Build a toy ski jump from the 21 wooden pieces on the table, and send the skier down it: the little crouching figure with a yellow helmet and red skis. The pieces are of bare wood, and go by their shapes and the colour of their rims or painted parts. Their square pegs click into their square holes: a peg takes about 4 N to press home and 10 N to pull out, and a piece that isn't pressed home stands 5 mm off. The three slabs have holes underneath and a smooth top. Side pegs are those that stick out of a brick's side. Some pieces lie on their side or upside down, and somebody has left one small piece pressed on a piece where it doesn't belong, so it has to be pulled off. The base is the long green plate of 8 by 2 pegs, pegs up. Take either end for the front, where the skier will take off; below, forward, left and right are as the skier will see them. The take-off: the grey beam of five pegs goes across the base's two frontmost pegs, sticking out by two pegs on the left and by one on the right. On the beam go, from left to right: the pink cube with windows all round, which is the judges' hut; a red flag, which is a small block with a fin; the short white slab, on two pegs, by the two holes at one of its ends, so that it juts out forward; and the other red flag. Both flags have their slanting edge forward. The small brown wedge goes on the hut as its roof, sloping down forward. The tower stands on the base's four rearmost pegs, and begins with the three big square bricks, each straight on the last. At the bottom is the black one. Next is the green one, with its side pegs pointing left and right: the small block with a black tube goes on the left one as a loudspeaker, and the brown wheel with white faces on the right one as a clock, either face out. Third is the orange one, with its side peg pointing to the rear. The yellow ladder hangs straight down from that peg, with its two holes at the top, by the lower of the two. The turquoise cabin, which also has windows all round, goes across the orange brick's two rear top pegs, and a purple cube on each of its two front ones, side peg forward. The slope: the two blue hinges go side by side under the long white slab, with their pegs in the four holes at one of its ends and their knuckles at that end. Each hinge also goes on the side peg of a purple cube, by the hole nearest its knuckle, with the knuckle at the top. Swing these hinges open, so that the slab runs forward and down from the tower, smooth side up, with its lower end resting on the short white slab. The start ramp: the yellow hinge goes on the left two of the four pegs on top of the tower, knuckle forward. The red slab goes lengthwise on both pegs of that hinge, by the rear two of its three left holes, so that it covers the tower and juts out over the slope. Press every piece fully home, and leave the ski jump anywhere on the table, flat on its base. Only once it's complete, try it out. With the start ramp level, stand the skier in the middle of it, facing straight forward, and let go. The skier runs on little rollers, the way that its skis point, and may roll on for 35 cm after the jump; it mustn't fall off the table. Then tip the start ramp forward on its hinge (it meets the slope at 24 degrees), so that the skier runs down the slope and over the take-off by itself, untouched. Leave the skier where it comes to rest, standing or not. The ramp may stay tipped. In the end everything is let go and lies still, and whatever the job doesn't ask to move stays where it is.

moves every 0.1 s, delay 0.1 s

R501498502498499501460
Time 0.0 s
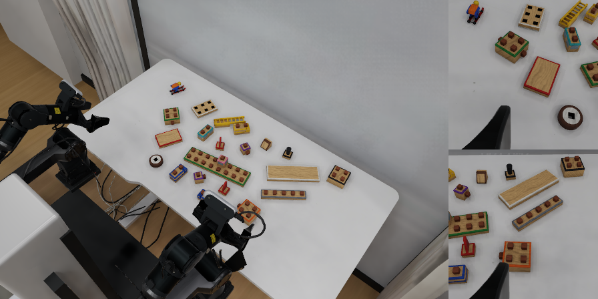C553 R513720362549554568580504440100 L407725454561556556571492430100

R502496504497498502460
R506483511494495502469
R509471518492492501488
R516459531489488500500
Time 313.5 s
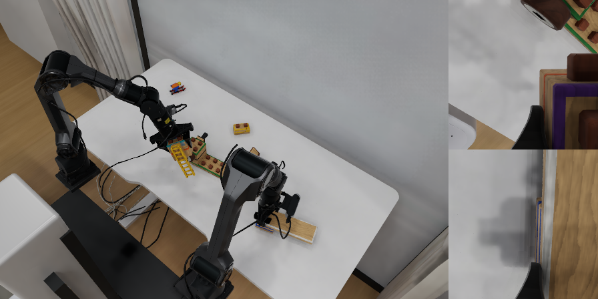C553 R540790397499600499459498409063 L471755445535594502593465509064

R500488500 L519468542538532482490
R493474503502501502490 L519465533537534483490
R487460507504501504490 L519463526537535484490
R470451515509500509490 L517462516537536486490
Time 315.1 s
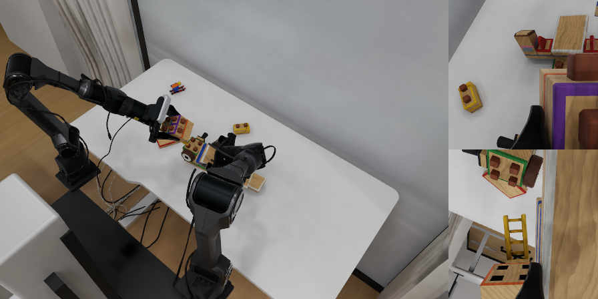C553 R492738424444565552462536415063 L471738446582558498472537411064

R462465517517496509490 L498513493510511498490
R471481513510497506490 L501509497505506498490
R481492511506499503490 L502506499503504498490
R490496506503500502490 L503501498500502498490
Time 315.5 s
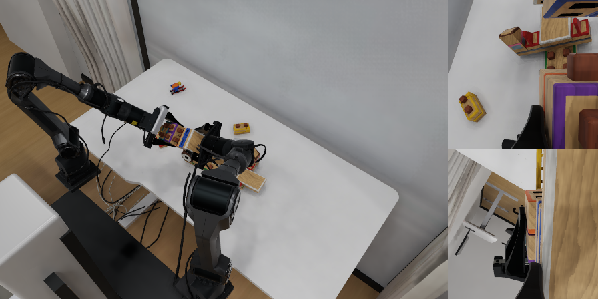C553 R481729429437551558462545419063 L469743444581559496461548421064

R495496503 L504499497499502497490
R497494501 L504498497498501497490
R498493500 L505497497498501497490
R498493499 L505497496498502498490
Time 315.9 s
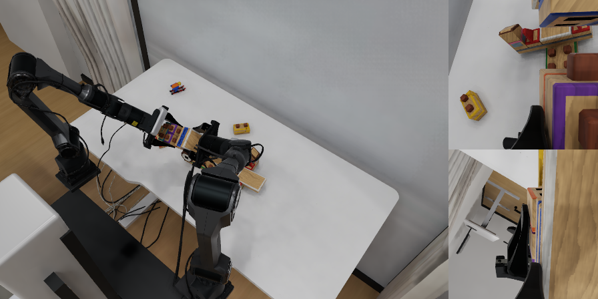C553 R479730430437550559461545420063 L469744445581559497461549422064

R498493499 L505497496497502498490
R498494499 L504496497498501498490
R498494499 L504496498
R498495499 L503497500
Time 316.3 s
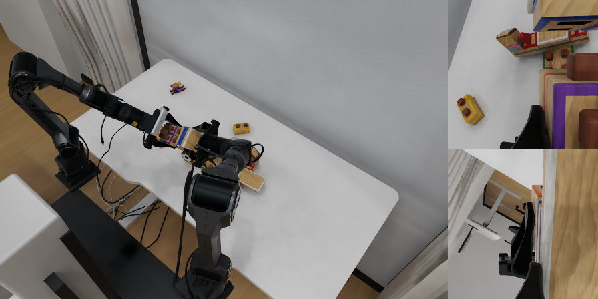C553 R479729431437550559461546420063 L469744444581558495461548422064

R498497498 L502497501
R498499498 L502497501
R498499499 L502498500
hold
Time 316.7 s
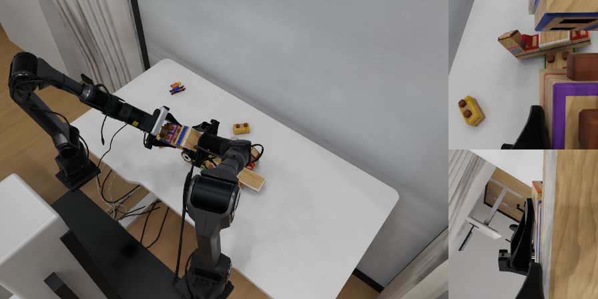C553 R479728430436549560461546420063 L470744444582558495461548421064

hold
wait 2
R498503502
R496505504501501500490
R496506505
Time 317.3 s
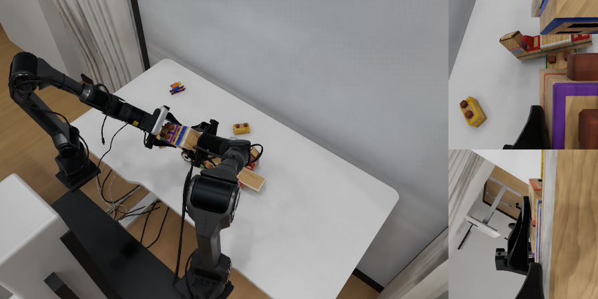C553 R478728430436548559461546420063 L470743444582557495461548421064

R498507505
R501507504
R503507503
R503507502
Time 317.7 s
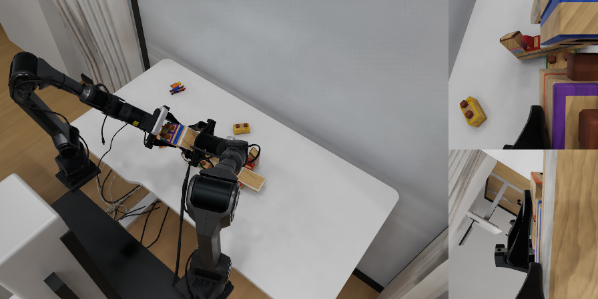C553 R476728431435547560461547421063 L470743444582557495461548421064

R503507502
R503505502
R502503501
hold
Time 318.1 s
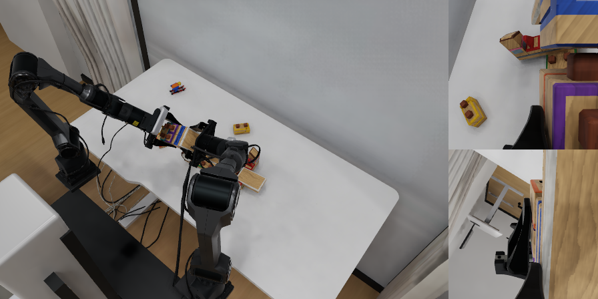C553 R477730432436548560461547421063 L470743444582557495461548421064

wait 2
R499501501
R498501502
R496503503
R495503505
R495502504
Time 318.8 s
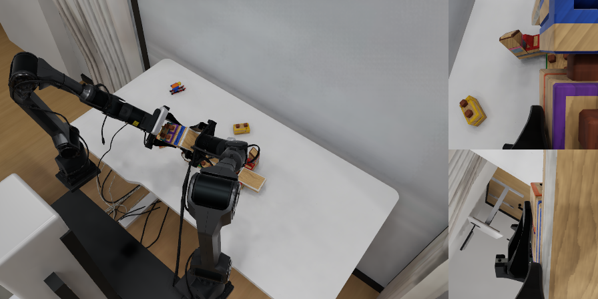C553 R477731432437548560460547421063 L470744444582558495461548421064

R498501503
R499500501
hold
R496503502499499500490 L504491494499503496490
R492507503 L509483489498505493490
R491508502498498500490 L512476485497506490490
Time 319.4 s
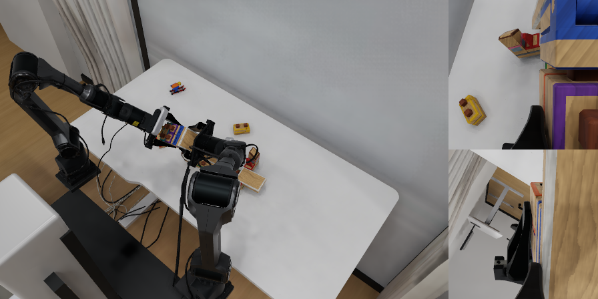C553 R476731433437548560460547421063 L470744444581558495461548422064

R490510500498498500490 L515469479496508487490
R490510499497497500490 L517464476496509485490
R489510498497497500490 L519460473496511483490
R490510497497497500490 L519458473495511483490
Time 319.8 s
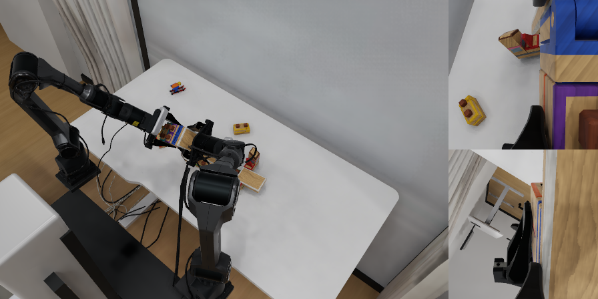C553 R475732434436548561460547421063 L470744444581558495461548422064

R489511497496497501490 L520455471495511482490
R489511497496497501490 L520456471495511482490
R490511497496497500490 L520456471495511482490
R493507498497498500490 L514471481497508488490
R496503499499499500490 L508485490498504494490
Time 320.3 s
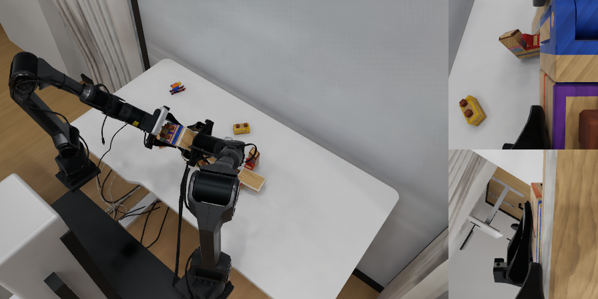C553 R475732434437548561460547421063 L470744444581558495461548422064

R498502500 L504492495499502497490
R500500500500500500490 L500499500500500500490
hold
L501498499
L501498499
L501498499
L501498499
L501498499
L501498499
L501498499
L501498499
L501498499
L501498499
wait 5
R501501500499500499490 L500500499500499501490
R501502499498500499490 L500500498500498502490
R503504498495501497490 L499503497500496506490
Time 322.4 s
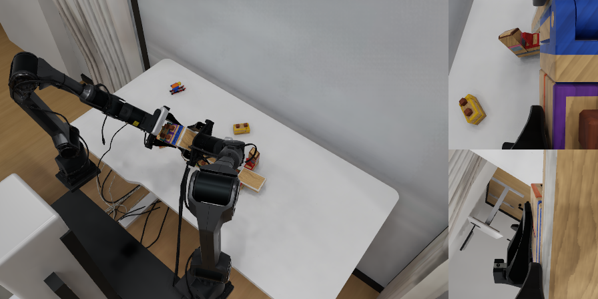C553 R475732434437548560460547421063 L470744444581559496461548421064

R505506497493502495490 L499504496500494509490
R507507496491502493490 L499505495501491513490
R509508495490503491490 L499505495501490515490
R510509495489502490490 L499506494501489518490
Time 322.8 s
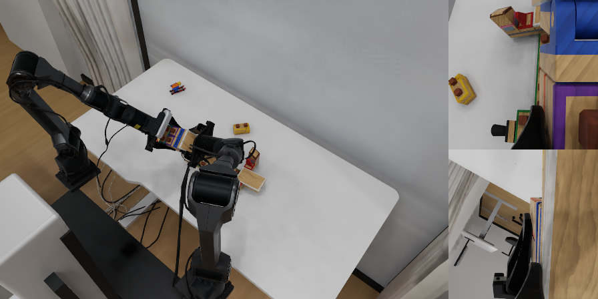C553 R476734432440556557462543418063 L469746443573568503462544419064

R511511494487503489490 L498507492501489520490
R511512494487502489490 L498507491500488520490
R511512494489502488490 L499507491501488519490
R510510496491501489490 L500505492501490516490
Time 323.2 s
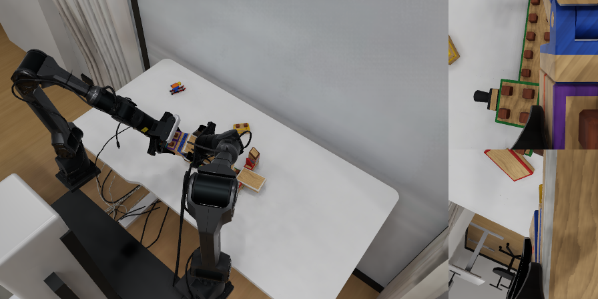C553 R480737431448569550465535413063 L468748441555582513465537414064

R509509496492501490490 L500504493501491514490
R506507497494500492490 L500503495501494510490
R505506499495500494490 L500502496500495507490
R503505500497500497490 L500502498500497504490
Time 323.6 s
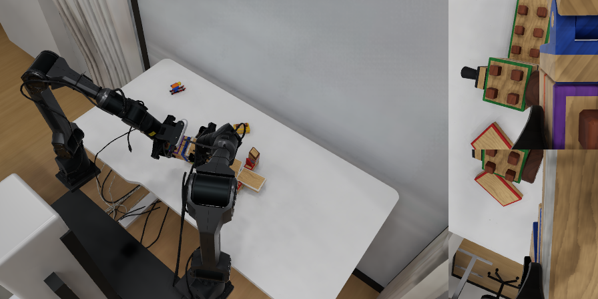C553 R482740429455578544468532411063 L468750439541589519468534411064

R502503500
R501503500
R501502500
R501502500
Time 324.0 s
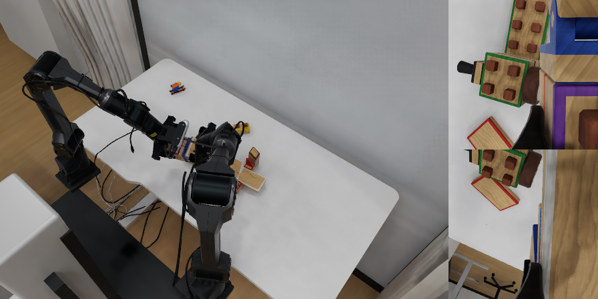C553 R482740429456579543469531410063 L467750438539590520469533411064

R501502500
hold
hold
hold
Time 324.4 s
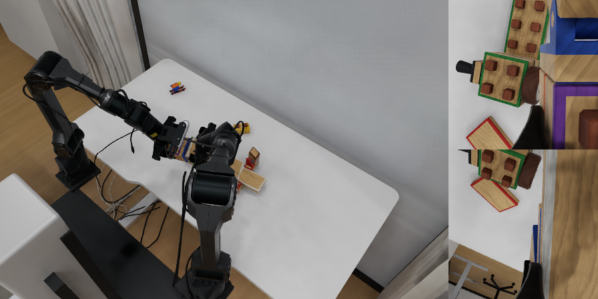C553 R482740429457580542469531410063 L467750438538590520469532411064

R501501500500500499515
R501501500500500499515
R501501500500500500512
R502499501 L498502502
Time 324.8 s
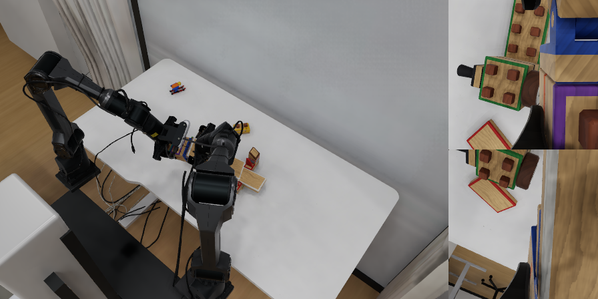C553 R482741429457580542469530410076 L469749437539590519469533411064

R503498501 L496503503
R502498500 L496503503
R504493497 L496503503
R507487494 L496503503
R513477491503496498500 L496503503
R518470487506491496500 L497502502
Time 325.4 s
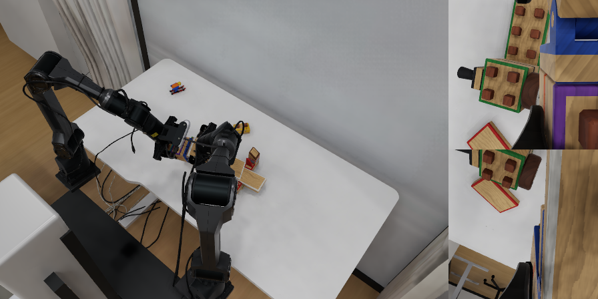C553 R483739429457580543469531410077 L469749437540590519469532411064

R518475491512481491500 L498502502
R516482497517473487500 L498501501
R513490503521468484500 L499497502
R511492506524467483500 L499493504500500502490
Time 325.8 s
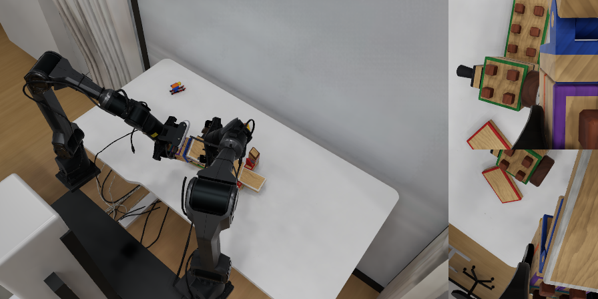C553 R489732427457578545491546411077 L468750438539590519469533411064

R510496508524467483500 L501491509500500504490
R510498509524468483500 L505488514499501506490
R510499510525469482500 L508491521497502508490
R510499511525469481500 L509497526495503510490
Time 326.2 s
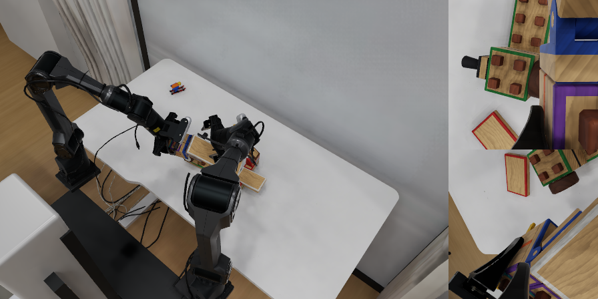C553 R493731430455574549532565431077 L468748441534592519467530411064

R511500512526470480500 L509502530492505511490
R513500512526471480500 L510504530490506510490
R514500512526472479500 L512505530488508507490
R515499512526473478500 L513505530487509504490
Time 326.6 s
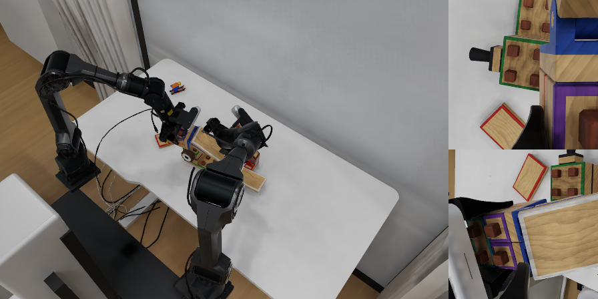C553 R497732434453570554564569467077 L470749452522597509460518410064

R516499512527473477500 L515510529487510501490
R517499512527474476500 L517515528487510498490
R518499512527475475500 L517528520490508497490
R518499512527476475500 L516537512492506496490
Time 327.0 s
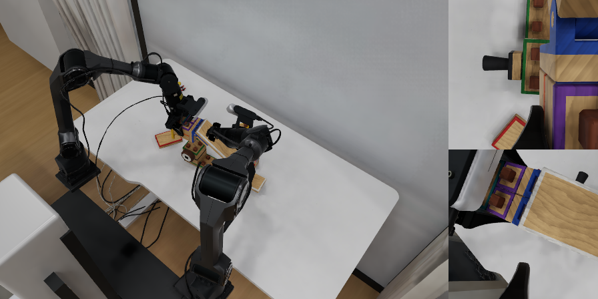C553 R502733437452566558584553509077 L474754463520598494452504412064

R519499512526478475500 L515537503496504496490
R519499511525479476500 L514534498498502497490
R516499509521483479500 L510525496
R514498508518486482500 L507518495
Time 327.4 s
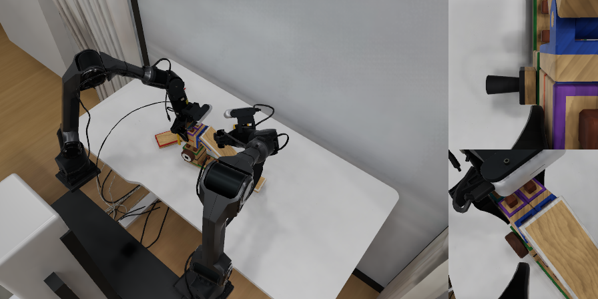C553 R508734440454561564588522542077 L477766466521597488449501414064

R511498506513490487500 L505509494
R509498504510493490500 L504503494
R505497503506497495500 L503501494
R503497502503499498500 L503500494
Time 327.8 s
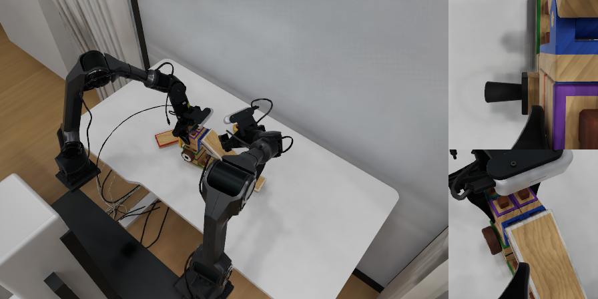C553 R511734442455559567584502554077 L478769466522597489449501414064

R502498501 L503500494
R502498501 L503500494
R502498501 L502501496
R502498501 L501501498
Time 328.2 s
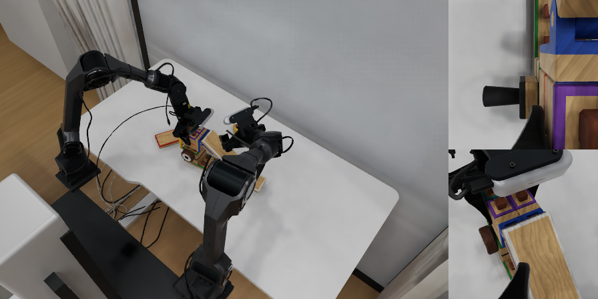C553 R511734442455559567584501555077 L479769465522597488449501414064

R501498501
hold
hold
hold
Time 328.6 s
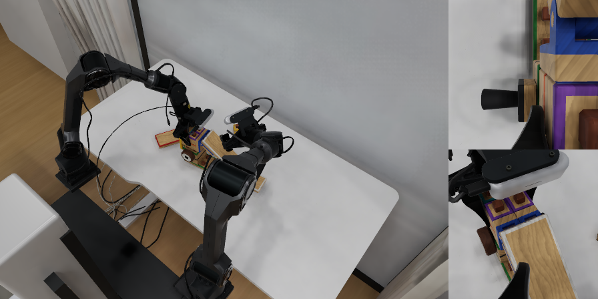C553 R511734442456558568584501554077 L479769464523597488449501414064

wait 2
L499502499
L498504499
L499505499
L500504500
L500502500
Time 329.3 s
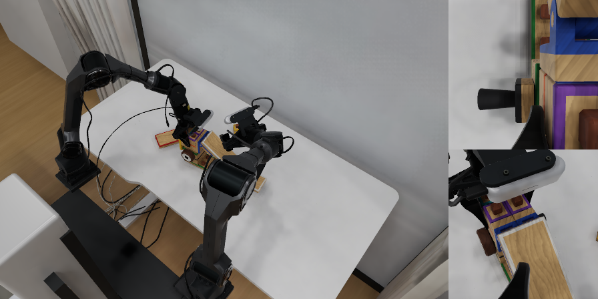C553 R511734442456558568584501554077 L478771464522597488449501414064

hold
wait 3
L501502500
L501503500
L500505500
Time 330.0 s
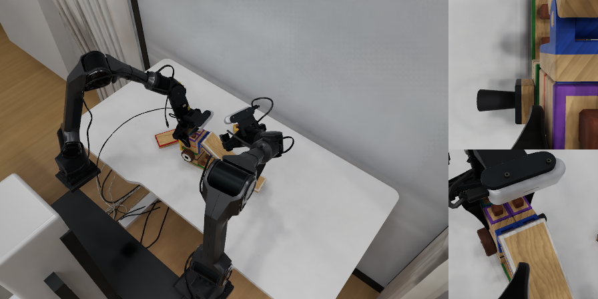C553 R511734442456558568584501554077 L478771464522597488449501414064

L500506500
L500505500
L499504500
L498503500
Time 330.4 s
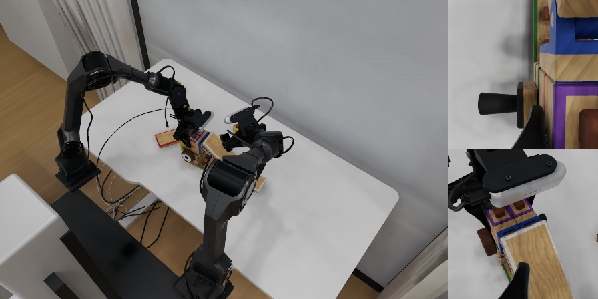C553 R511734442455558568584501554077 L479772464523596488448502414064

L498503500
L498503500
L498503500
L498503500
L498503500
L499502500
hold
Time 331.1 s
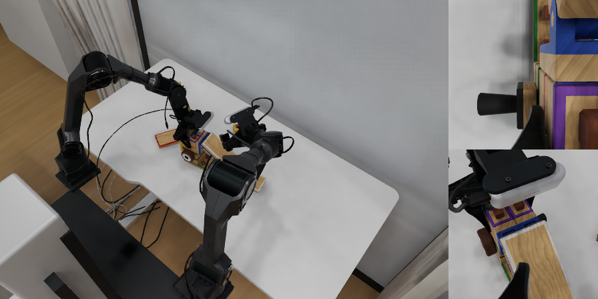C553 R511734442455558568584501554077 L479772464523596488449501414064

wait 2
L494511498499501503490
L488522496498501505490
L483526494498502508490
L477531492497502510490
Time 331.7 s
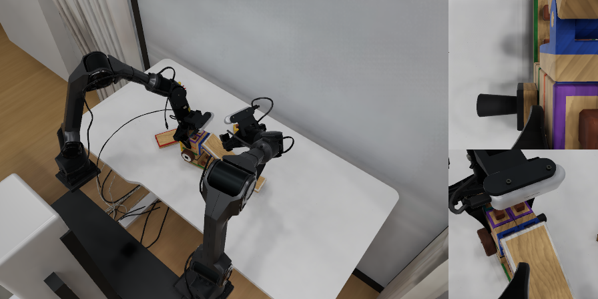C553 R511734442455558568584501554077 L479773464523596488448501414064

L473535491496502512490
L470538490496503513490
L468540489496503514490
L465543488495503516490
L462544487495503517490
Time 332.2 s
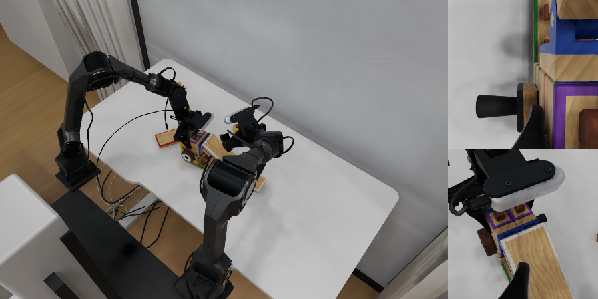C553 R511734442455558568584501554077 L479774464523597488448501414064

L460544487494503517490
L461542487495503517490
L461541487495504517490
L475526492497502510490
L489512497499501504490
L496505499500500501490
L502497501500500498490
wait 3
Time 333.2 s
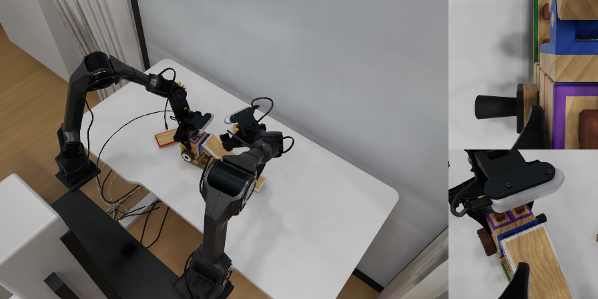C553 R511734442455558568584501554077 L479774464523596487448501414064

hold
hold
hold
hold
